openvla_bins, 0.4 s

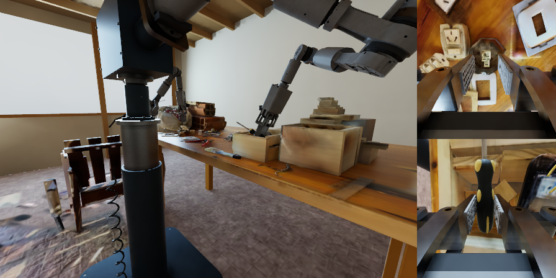R 215 -20 688, -32 88 36, 75 1 66, 23. L -176 -136 1172, 9 98 18, -13 19 -97, 33. Camera 200, 0 -98 -18

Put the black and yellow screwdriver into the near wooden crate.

129 139 127 128 128 128 28 128 128 128 128 128 128 108
